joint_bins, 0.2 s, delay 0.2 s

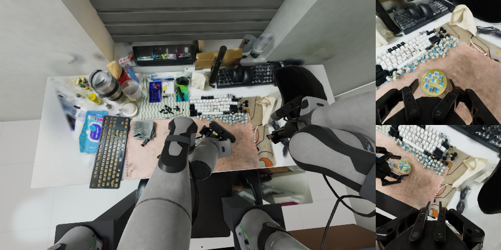R joints -4 -5 -11 -158 -2 153 -41, 375 -457 150, -1 0 -100, 46 -89 -1, 27. L joints 105 -59 -153 -102 36 195 -63, 418 -249 12, 42 -40 -81, -68 -73 1, 86. Camera 320 -65 714, 21 -5 -98, -7 -100 4

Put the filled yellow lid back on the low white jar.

128 128 128 128 128 128 128 75 128 128 128 128 127 128 129 89
